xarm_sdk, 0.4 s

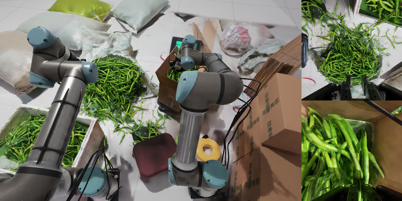R 724 -199 335, 15 16 -98, 41 89 21, 8. L 503 359 621, 45 0 -89, 0 100 0, 25. Camera -136 21 1228, 57 -3 -82, -5 -100 0
right.set_servo_cartesian([723.8, -199.2, 334.8, 167.9, 4.1, 154.5])
right.set_gripper_position(77)
left.set_servo_cartesian([503.4, 358.6, 620.7, -179.9, 26.9, 180.0])
left.set_gripper_position(241)

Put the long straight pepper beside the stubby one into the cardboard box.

right.set_servo_cartesian([723.8, -200.2, 330.6, 168.0, 3.8, 154.3])
right.set_gripper_position(0)
left.set_servo_cartesian([503.6, 358.9, 620.5, -179.9, 26.9, 180.0])
left.set_gripper_position(235)
